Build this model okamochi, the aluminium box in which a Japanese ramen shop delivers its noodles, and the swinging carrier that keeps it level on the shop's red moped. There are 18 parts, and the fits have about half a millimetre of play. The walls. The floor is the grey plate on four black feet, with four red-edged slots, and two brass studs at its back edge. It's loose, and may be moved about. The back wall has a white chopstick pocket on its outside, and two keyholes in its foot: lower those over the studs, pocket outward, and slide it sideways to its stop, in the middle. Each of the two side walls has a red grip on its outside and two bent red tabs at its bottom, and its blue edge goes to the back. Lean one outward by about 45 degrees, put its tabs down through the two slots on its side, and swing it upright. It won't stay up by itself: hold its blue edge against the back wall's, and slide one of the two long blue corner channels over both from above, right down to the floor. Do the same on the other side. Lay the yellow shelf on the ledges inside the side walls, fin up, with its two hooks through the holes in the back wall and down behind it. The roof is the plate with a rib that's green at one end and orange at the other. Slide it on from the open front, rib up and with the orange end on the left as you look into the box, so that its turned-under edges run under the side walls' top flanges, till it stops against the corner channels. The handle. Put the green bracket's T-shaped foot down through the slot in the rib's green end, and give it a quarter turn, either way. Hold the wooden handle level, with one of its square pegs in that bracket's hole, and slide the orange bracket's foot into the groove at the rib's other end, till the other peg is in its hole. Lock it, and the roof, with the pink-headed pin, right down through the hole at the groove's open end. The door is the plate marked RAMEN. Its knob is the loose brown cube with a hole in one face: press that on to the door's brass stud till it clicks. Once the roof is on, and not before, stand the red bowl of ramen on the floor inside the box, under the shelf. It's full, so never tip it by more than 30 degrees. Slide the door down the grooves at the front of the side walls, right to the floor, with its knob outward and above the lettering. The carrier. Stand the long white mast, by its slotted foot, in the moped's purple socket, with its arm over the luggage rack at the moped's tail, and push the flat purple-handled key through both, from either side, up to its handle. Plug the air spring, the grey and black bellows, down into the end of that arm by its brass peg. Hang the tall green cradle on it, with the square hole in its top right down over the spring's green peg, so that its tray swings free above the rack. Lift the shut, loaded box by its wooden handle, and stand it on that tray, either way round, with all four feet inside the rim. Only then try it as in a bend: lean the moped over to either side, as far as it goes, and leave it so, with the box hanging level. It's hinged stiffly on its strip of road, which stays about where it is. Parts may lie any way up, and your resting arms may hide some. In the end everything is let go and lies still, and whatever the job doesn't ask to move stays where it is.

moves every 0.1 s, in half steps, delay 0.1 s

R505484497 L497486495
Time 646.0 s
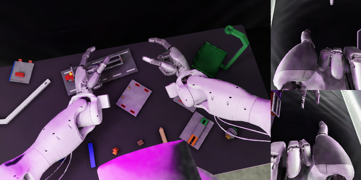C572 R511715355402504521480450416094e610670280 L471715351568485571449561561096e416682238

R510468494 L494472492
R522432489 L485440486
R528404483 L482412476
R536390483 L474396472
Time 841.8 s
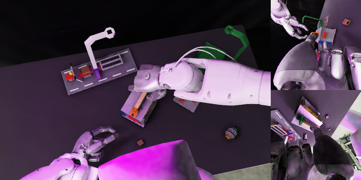C572 R507718318497600502585504447027e601635289 L481733284594525524466578552035e397662209

L484518469549558542500
L486518467549560542500
L486520467544562543500
L484520467542562545500
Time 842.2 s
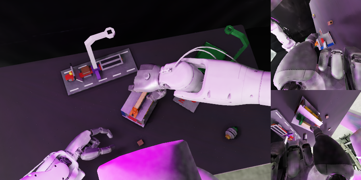C572 R507718318497600502585504447027e601635289 L479737277586551496479542588034e396659208

L485520465542562545500
L485522463542562545500
L486524461541562546500
L488524459539562548500
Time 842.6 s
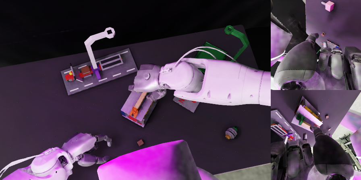C572 R507718318497600502585504447027e601635289 L476742269556581483516510598034e396656208

L488524459539560548500
L486524459539558546500
L489522464533548540500
L492520469526538534500
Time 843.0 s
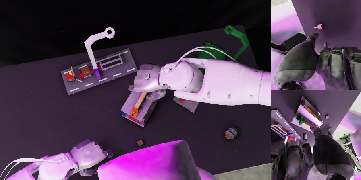C572 R507718318497600502585504447027e601635289 L474747260519598492555496583034e395655207

L494514478517526521500
L495508486511516513500e500490508
L498504493507506506500e499490510
hold
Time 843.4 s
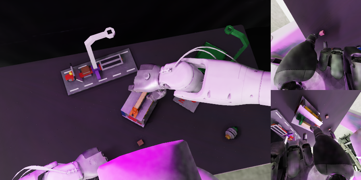C572 R507718318497600502585504447027e601635289 L473749256507600500566495575034e395654207

hold
hold
hold
L502512501500502500500
L504524499
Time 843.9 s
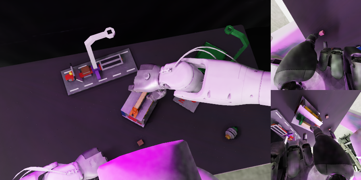C572 R507718318497600502585504447027e601635289 L473750256508600500566495575034e396654209

L504536499
L504544499
L505534497
L503524497e509500536
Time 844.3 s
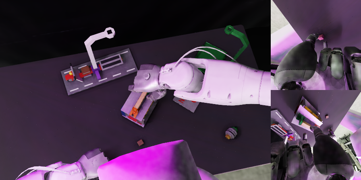C572 R507718318497600502585504447027e601635289 L474758256508600500567495574034e397656216

L502514499498502499486e508494531
L504504499500502500486
L505502497500500500485
L503502497500500500491
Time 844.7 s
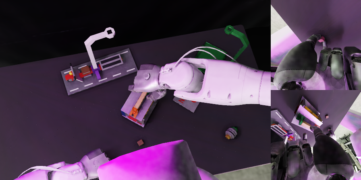C572 R507718318497600502585504447027e601635289 L474759256508600500567495574013e398655220

L501502498500500500489e503492513
L500502500500500500490e503492513
L498502499499500502490
L498502499499500502490
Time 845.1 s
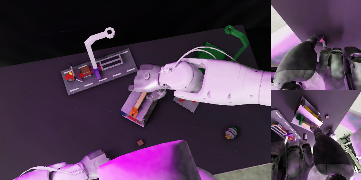C572 R507718318497600502585504447027e601635289 L475759256508600500567495574012e398655221

hold
hold
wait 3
R507498498492506506500 L499486498
R516496496482510512500 L499470498
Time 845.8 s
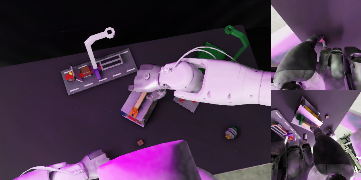C572 R508717318495600500584504446027e604636288 L475759256507600499567496574012e398654220

R529496491463524521500 L504462509489482489490
R539494488446538531500 L508462517477466477490
R542498484437548533500 L512470524470456467490e497496489
R540500482435554534500 L513476528465448461490e499504496
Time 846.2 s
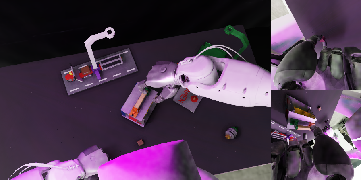C572 R515716315471590468567495426027e613641283 L476751258524596487549500587012e397653216

R536502481436558530500 L513478528464446463490
R534504480435560526500 L514480526462446463490
R531506479436562522500 L515480527462444463490
R527508478438564516500 L514480526462444463490
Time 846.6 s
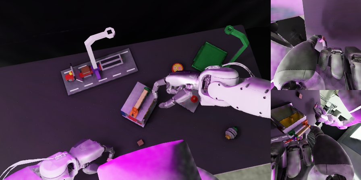C572 R522716310435559452533465412027e624647273 L479746265557579479512518598012e396655214

R523510477437566512500 L514482526462446463490
R519512476436566507500 L514480526462446463490
R513514475435566503500 L514480526462446465490
R509514474434564501500 L514480526460446464490
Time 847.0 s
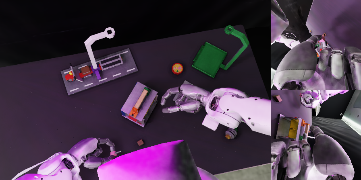C572 R526719306411534469495426433027e631649265 L482742271583554488482547586012e397658213

R507516473433562496500 L514482526458446464490
R503518474431562494500 L514482526458448466490
R497520472430560491500 L514480525456450465490
R494520469428556489500 L514480525454450465490
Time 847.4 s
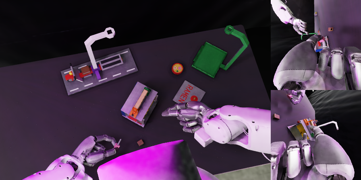C572 R526722300404529498472405488027e632651263 L485738277595529511470578555012e397660212

R490522468426554488500 L514482525454450465490
R486524469427552486500 L514482525454452465490
R481524470425548486500 L516482525452456464490
R479526469423548487500 L516482525450458464490
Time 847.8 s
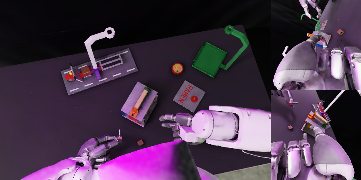C572 R524727293411543516471420552027e627653270 L487734282591512539482598513012e397663212

R475528468423546487500 L516480525450458462490
R473532468415548485500e434470569 L515480523448460461490
R471530469418544488500e434480561 L515480523448462461490
R469528475428538491500e439490550 L516482525447464459490
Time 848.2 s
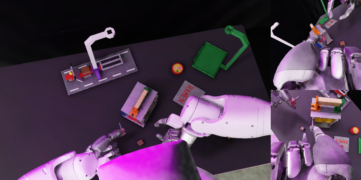C572 R519733287420558515490463592027e618652279 L490730288578506563514595473012e398665214

R477518485458522495500 L516482525448466457490
R486512490478510498500 L516480525448468457490
R495506495490504499500 L516480525448472455490
R499502496e482470514 L517482523449472453490
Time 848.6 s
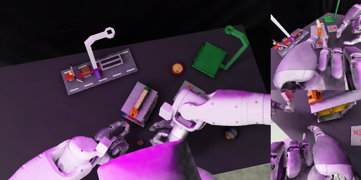C572 R516736285423562510500483599027e610650285 L493725293562511577553567448012e400667217

Re477462517 L515482523447474450490
L514480525447476450490
L516480525450478449490
L517482523452480448490
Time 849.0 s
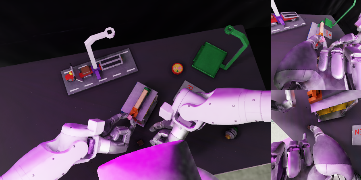C572 R516736284423562510500484599027e607646287 L496721299552521583581519444012e401670220

Re476464512 L512494516463486459490
Re471458515 L509506511475492470490
L507518504488496484490
L504524499
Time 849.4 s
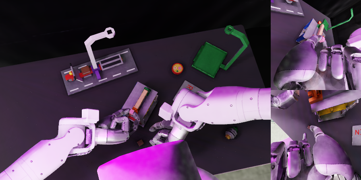C572 R515736284423562510500484599027e605643288 L498722302551525582586489450012e403672222

Re481474509 L502516499
Re481474509 L502504499
hold
hold
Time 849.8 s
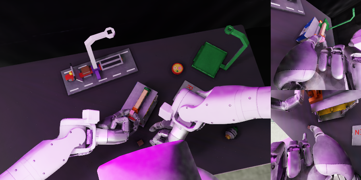C572 R516736284423563510499483599027e604641289 L498724302551525583586489450012e404673223

hold
hold
hold
hold
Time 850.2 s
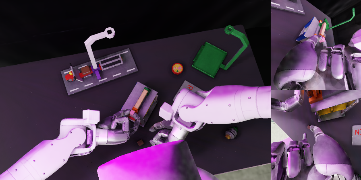C572 R516736284423563510500484599027e603640289 L498724302551525582586489450012e404674223

hold
hold
L500498500503502497490
L502496501506506493490
hold
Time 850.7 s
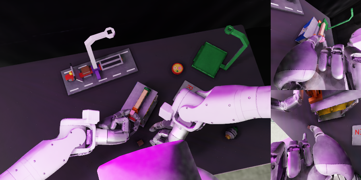C572 R516736284423563510500484599027e603640289 L498723302553522582585488448012e404674223

hold
hold
hold
L499500498
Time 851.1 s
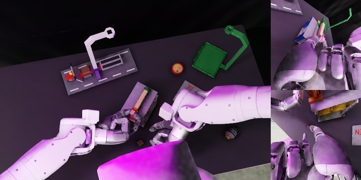C572 R516736284423563510500484599027e603640289 L498723302554522582584488448012e404674223

L499500498502502501490
L500504500
L500510500
L500512500
